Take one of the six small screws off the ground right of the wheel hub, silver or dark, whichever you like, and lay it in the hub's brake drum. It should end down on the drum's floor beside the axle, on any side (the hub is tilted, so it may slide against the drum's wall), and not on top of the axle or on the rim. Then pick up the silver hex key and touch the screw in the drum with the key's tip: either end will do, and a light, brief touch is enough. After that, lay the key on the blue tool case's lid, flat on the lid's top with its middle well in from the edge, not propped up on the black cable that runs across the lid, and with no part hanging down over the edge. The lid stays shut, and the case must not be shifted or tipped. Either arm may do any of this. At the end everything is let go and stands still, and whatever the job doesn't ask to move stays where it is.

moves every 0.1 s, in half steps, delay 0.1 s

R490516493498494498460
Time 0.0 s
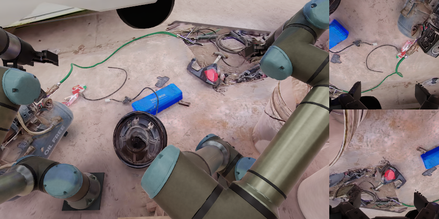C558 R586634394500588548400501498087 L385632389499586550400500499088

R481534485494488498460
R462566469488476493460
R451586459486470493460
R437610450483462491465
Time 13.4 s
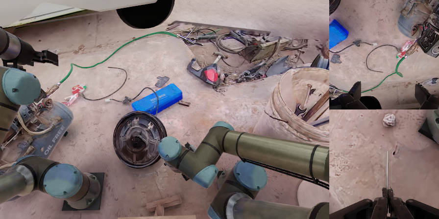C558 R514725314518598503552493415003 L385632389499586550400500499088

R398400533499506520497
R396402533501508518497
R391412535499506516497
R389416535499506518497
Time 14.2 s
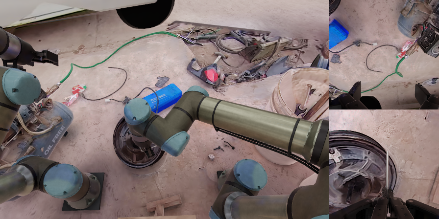C558 R470693329495600502545504411003 L385632389499586550400500499088

R379486544499506516497
R391496543499506516497
R423518541499504512497
R445530542
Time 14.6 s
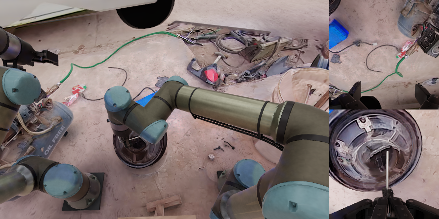C558 R452691336486599502542508409003 L385632389499586550400500499088

R481548539
R500556536
R514554527
R510544523
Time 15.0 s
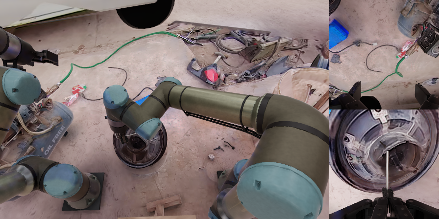C558 R449701343485599502541508409003 L385632389499586550400500499088

R505524510
R502512504
hold
hold
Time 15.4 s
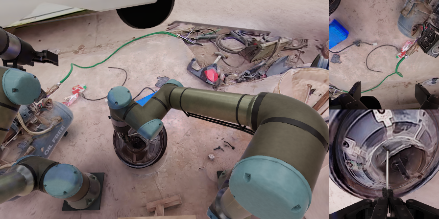C558 R449704345485599502541508409003 L385632389499586550400500499088

hold
R500504500
R500506502
R500506502
R500506502
R502504502
R502504502
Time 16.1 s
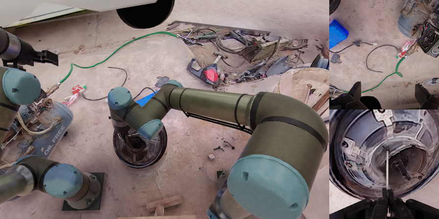C558 R449705345485599502541508409003 L385632389499586550400500499088

R500504502
R500504502
R500506502
R500506502
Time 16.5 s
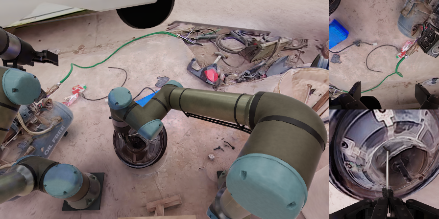C558 R449705345485599502541508409003 L385632389499586550400500499088

R500506502
R502506502
R502504502
R500504502
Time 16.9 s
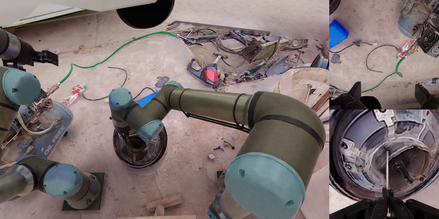C558 R449706346485599502541508409003 L385632389499586550400500499088

R500504502
R500506502
R500500500
hold
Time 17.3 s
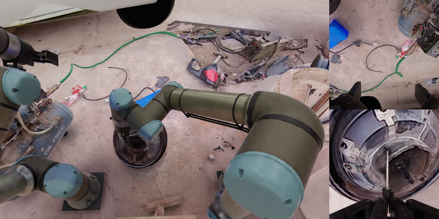C558 R449707346485599502541508409003 L385632389499586550400500499088

hold
hold
hold
R495480490
R489460479
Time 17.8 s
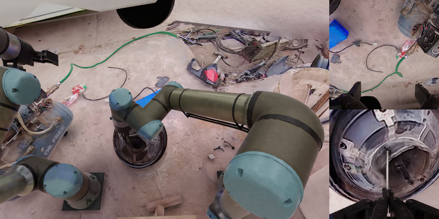C558 R449707346485599502541508409003 L385632389499586550400500499088

R487436485
R492424501
R503420540500486496497
R515422569499470492497
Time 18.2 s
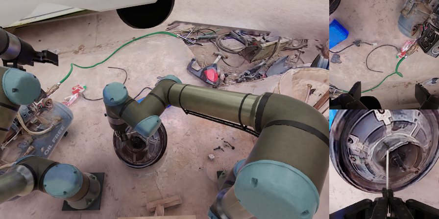C558 R448696344485599502542508409003 L385632389499586550400500499088

R525428604497462490497
R528436616497462490497
R531470628497462490497
R533500633497460490497
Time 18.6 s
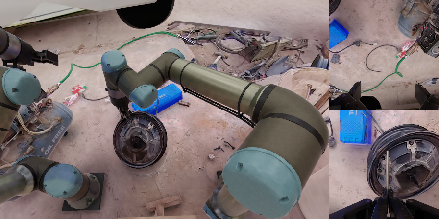C558 R453682366492600497564503423003 L385632389499586550400500499088

R533546627497458488497
R532570618497454488497
R527598602497456488497
R526606596497460490497
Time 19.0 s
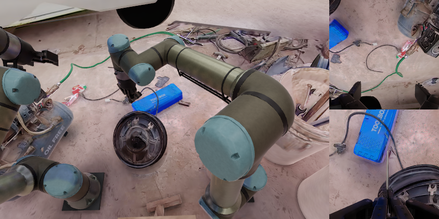C558 R458691385500600495581497441003 L385632389499586550400500499088

R522616586497462488497
R522618584497460488497
R521620576499464490497
R521622570499468492497
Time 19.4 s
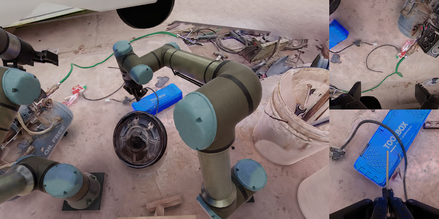C558 R462711401509599494592490463003 L385632389499586550400500499088

R517614543498482494497
R515606519498492496497
R510574501
R508554495
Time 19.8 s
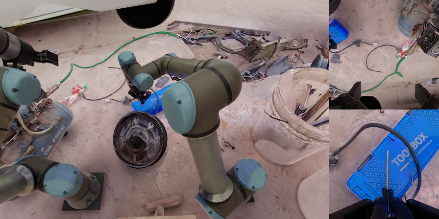C558 R465732408513599495595486473003 L385632389499586550400500499088

R504524496
R502514498
hold
hold
